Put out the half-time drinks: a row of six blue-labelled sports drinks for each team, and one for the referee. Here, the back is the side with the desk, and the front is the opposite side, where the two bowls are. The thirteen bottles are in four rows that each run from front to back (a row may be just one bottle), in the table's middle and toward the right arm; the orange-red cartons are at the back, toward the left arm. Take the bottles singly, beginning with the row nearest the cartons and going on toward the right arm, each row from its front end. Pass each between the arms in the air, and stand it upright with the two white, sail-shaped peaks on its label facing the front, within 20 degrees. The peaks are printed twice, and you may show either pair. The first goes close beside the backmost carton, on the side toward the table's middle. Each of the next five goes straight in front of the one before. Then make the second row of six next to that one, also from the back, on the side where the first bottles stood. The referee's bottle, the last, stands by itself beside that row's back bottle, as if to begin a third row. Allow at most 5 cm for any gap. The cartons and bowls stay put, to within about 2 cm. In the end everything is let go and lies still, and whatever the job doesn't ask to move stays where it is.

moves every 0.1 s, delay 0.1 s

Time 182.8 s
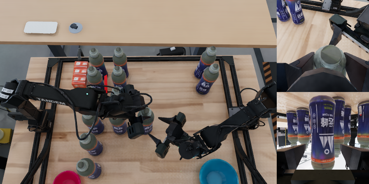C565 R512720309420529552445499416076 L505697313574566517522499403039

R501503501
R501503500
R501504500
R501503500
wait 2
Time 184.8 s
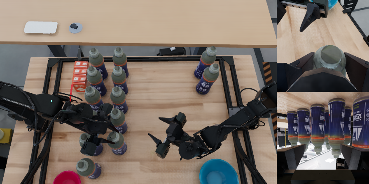C565 R512721309420529552445500416076 L474703290573564476470499405039

hold
R500500501
R502501504499501499500
R505502507498502498500
R508502510497504497500
R511502513497505497500
R513502516496507497500
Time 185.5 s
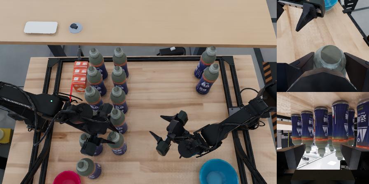C565 R515722312423533554442499418076 L474703290573564476470499405039

R516503518496508497500
R520503521495509496500
R523503523495510496500
R526502524495511496500
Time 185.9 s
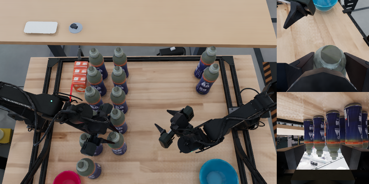C565 R523723321433541562431497427076 L474703290573564476470499405039

R529501525495512496500
R533501526496514496500
R535499526496514496500
R537497526496514497500
